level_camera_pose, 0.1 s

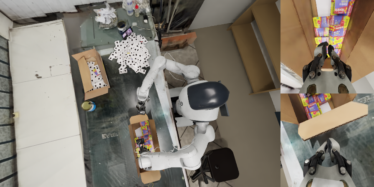R 1 1246 31, -9 72 -69, -99 2 15, 0. L 33 1217 -304, -4 99 12, 97 2 23, 0. Camera 1388, 0 99 17, 100 0 0
R500812258491572431401502515000 L508804174496599512597502523000

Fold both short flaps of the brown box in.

R500812258490572431401502515000 L507814174500599510597497523000
